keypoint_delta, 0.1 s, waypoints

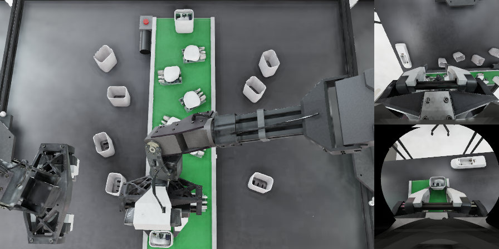R -61 756 -1, -2 72 -69, -100 1 4, 42. L -221 662 58, 1 100 1, 2 -1 100, 56. Camera 817, -2 96 28, 100 2 0

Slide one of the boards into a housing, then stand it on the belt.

R498499503458499500542498496 L500500499501501505501501496
